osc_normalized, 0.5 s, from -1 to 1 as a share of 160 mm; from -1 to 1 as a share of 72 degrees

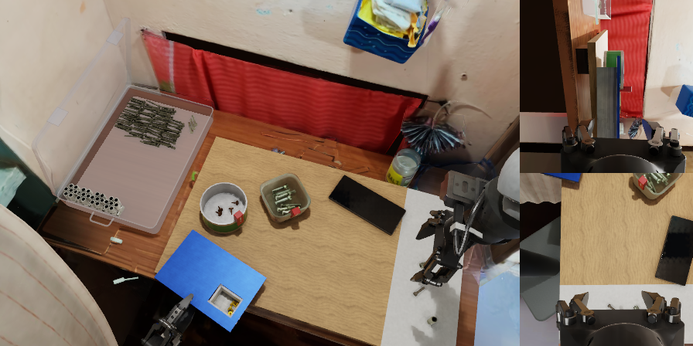R 288 -301 183, 9 15 -99, 84 -54 -1, 79. L 350 98 65, 64 -77 0, 0 0 100, 71. Camera 123 27 896, 49 -14 -86, -27 -96 0

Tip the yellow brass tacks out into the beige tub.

[0.000, 0.000, 0.000, 0.000, 0.000, 0.000, -0.80, 0.112, -0.115, -0.092, -0.006, 0.002, 0.014, -0.61]
